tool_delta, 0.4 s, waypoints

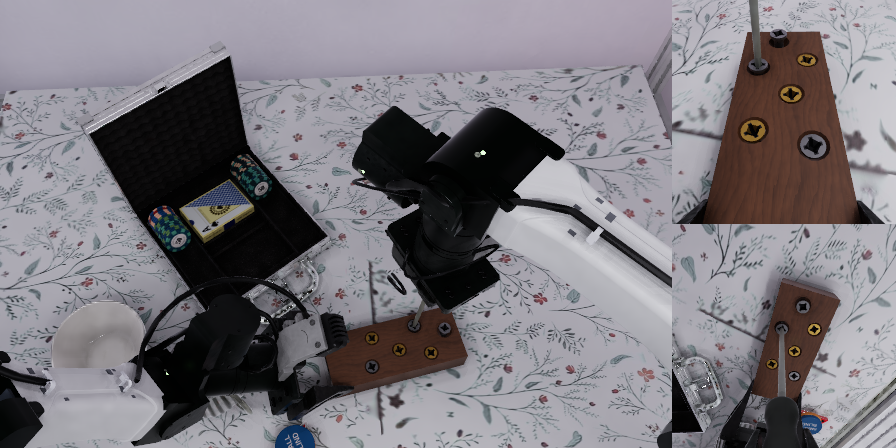R 85 619 276, -5 100 4, 52 6 -85, 23. L -18 775 241, 84 49 21, 24 0 -97, 72. Camera 811, -2 87 50, 100 2 0

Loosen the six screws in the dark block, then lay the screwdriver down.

R503505510500501443477 L500500500500500500459
